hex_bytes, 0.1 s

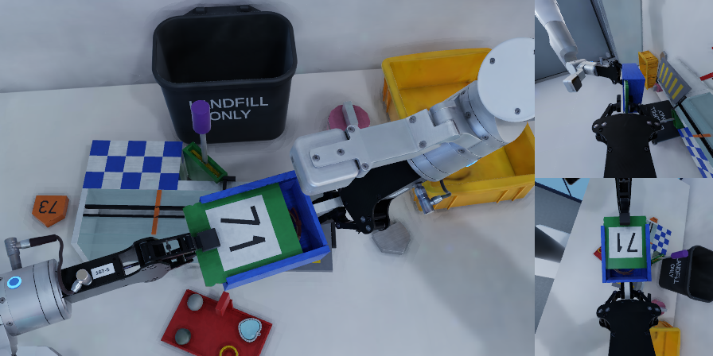R 62 545 285, -56 83 1, -33 -23 92, 10. L -62 520 233, 93 7 36, -15 97 20, 16. Camera 744, 0 86 51, 100 0 0

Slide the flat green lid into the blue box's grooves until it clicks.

800800800800800800FFF800800800800800800BF8
